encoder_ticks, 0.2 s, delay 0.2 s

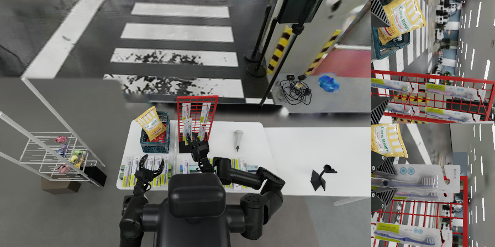R joints -43 -44 66 -139 -60 18 -64, 474 1 439, 94 33 -12, 33 -94 -1, 21. L joints 37 11 8 -125 16 -4 -19, 406 219 289, 95 -31 -2, -31 -95 7, 106. Camera -89 33 1429, 54 0 -84, 1 -100 1
1564,1547,2793,466,1370,2249,1325,21,2465,2168,2139,628,2228,1997,1836,106

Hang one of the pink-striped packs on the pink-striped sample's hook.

1562,1554,2792,501,1378,2238,1353,14,2465,2168,2139,628,2228,1997,1836,106
